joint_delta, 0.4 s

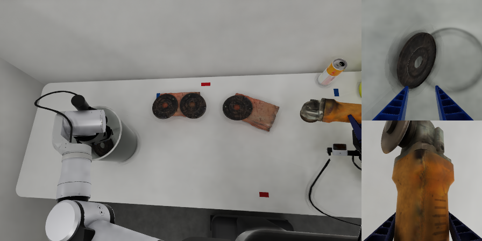R joints -34 -55 88 -68 115 89 -49, 399 -220 231, 71 60 37, -67 43 60, 64. L joints -21 79 -15 -67 63 77 74, 320 656 151, 6 34 -94, 42 -86 -28, 38. Camera 152 197 924, 31 16 -94, 4 -99 -16

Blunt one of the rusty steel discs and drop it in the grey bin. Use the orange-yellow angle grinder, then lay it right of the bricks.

R502500498500502499500459 L517537510429504528479500
